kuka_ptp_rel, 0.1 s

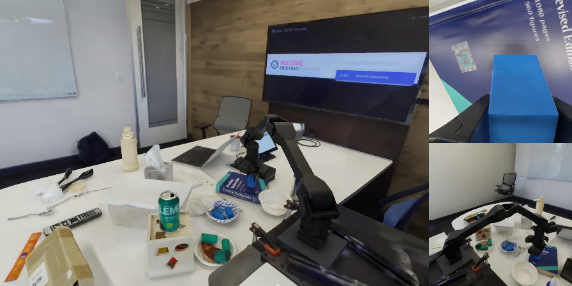R joints -31 153 119 -52 7 -125, 424 -284 100, 0 -14 -99, 100 5 -1, 25. Camera -179 566 636, 68 -65 -33, -68 -73 4

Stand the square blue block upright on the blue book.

PTP_REL {A1 0.05, A2 0.24, A3 0.08, A4 0.17, A5 0.00, A6 0.05}
GRIP(0.0)
